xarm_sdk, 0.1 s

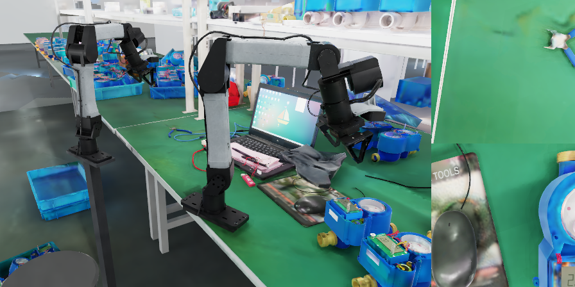R 181 -588 217, 30 -21 -93, -62 -78 -2, 97. L 359 390 232, 40 -8 -91, -17 -99 1, 98. Camera -626 -832 544, 72 59 -37, 64 -77 0
right.set_servo_cartesian([181.1, -588.0, 217.3, -178.7, -21.7, -38.8])
right.set_gripper_position(839)
left.set_servo_cartesian([359.2, 389.7, 231.7, 179.4, -24.3, -9.3])
left.set_gripper_position(847)

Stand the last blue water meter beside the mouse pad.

right.set_servo_cartesian([180.0, -577.4, 219.1, -179.1, -20.9, -40.9])
right.set_gripper_position(850)
left.set_servo_cartesian([359.2, 389.6, 231.6, 179.4, -24.3, -9.3])
left.set_gripper_position(846)
